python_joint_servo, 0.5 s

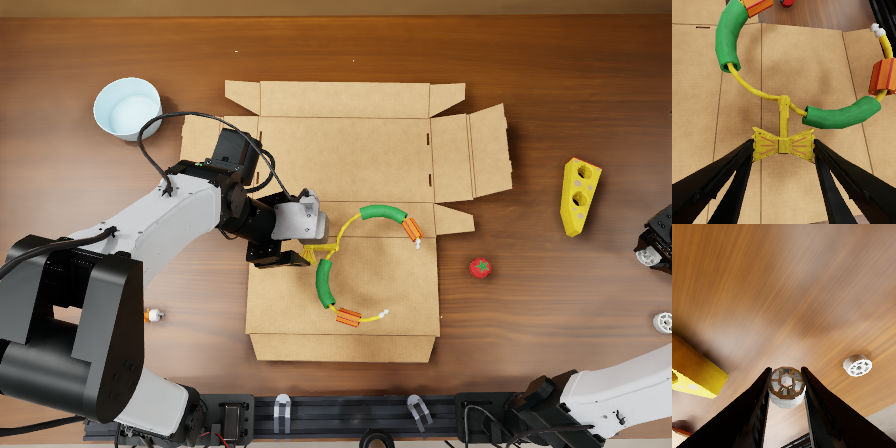R joints -44 111 73 -54 1 12, 242 -482 52, -5 2 -100, -83 -55 3, 31. L joints -13 101 54 -39 37 78, 262 79 64, -10 -60 -79, -99 7 7, 61. Camera 65 30 788, 30 0 -95, -1 -100 0
right.servo_j([-0.771, 1.932, 1.279, -0.949, 0.024, 0.212])
right.gripper.move(0.031)
left.servo_j([-0.220, 1.769, 0.947, -0.681, 0.645, 1.357])
left.gripper.move(0.061)

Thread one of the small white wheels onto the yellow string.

right.servo_j([-0.552, 1.673, 1.039, -0.937, 0.061, 0.224])
right.gripper.move(0.025)
left.gripper.move(0.050)
